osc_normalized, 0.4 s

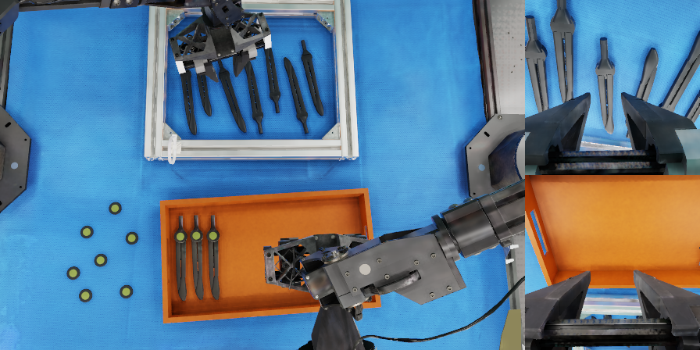R -144 -87 120, 12 -1 -99, -7 100 -2, 42. L 163 48 44, -14 -6 -99, 32 -95 1, 28. Camera -162 16 787, 19 -4 -98, 1 -100 4

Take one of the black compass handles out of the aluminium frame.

[0.000, 0.000, 0.000, 0.000, 0.000, 0.000, -0.27, -0.023, -0.017, -0.077, 0.007, -0.004, 0.020, 0.16]
